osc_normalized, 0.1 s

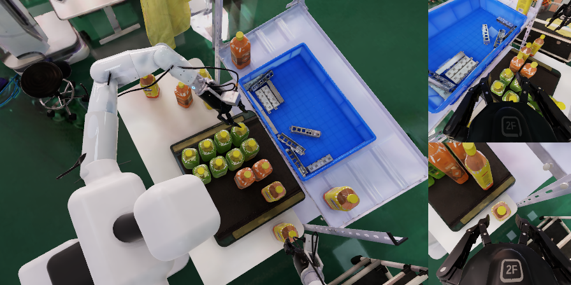R 503 -320 263, 26 34 -91, 79 -61 0, 65. L 527 222 401, 50 -58 -65, -76 -65 -1, 66. Camera 235 -75 1446, 13 24 -96, 89 -46 0

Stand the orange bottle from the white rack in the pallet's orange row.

[0.000, 0.000, 0.000, 0.000, 0.000, 0.000, -0.39, 0.051, 0.143, 0.083, -0.025, -0.029, 0.084, -0.41]
